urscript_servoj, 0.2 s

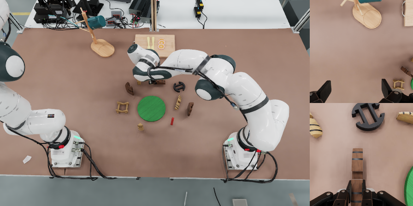R joints 57 53 -4 -70 -8 107 147, 426 -6 39, 0 -35 -94, -100 -3 1, 21. L joints 6 -1 -14 -86 2 84 -6, 534 473 496, -4 2 -100, -4 -100 -2, 90. Camera -281 -27 1123, 44 2 -90, 2 -100 -1
servoj([0.9963, 0.9318, -0.0705, -1.2285, -0.1473, 1.8735, 2.5648]) # right
rq_move(196) # right
servoj([0.0989, -0.0089, -0.2420, -1.5031, 0.0357, 1.4680, -0.0962]) # left
rq_move(0) # left

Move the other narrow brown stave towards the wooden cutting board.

servoj([1.0056, 0.9558, -0.0798, -1.2009, -0.1409, 1.8735, 2.5743]) # right
rq_move(254) # right
